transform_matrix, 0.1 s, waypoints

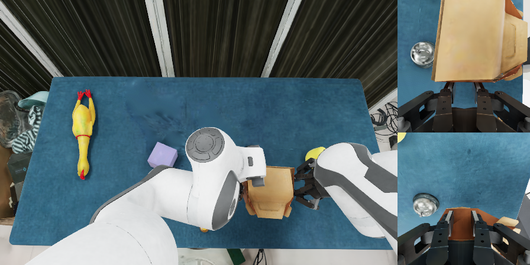R 376 -241 139, 7 44 -89, -99 11 -2, 27. L 382 -90 146, 3 -31 -95, -100 -8 0, 27. Camera 215 13 890, 38 2 -92, 4 -100 0
right matrix: -0.091 -0.993 0.071 0.376 -0.891 0.113 0.441 -0.241 -0.446 -0.023 -0.895 0.139; gripper: 0.027
left matrix: 0.075 -0.997 0.026 0.382 -0.948 -0.079 -0.308 -0.090 0.309 -0.001 -0.951 0.146; gripper: 0.027

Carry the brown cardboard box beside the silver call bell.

right matrix: -0.082 -0.996 0.043 0.385 -0.886 0.093 0.454 -0.260 -0.456 -0.001 -0.890 0.110
left matrix: 0.078 -0.997 0.023 0.392 -0.949 -0.081 -0.306 -0.129 0.307 0.002 -0.952 0.118
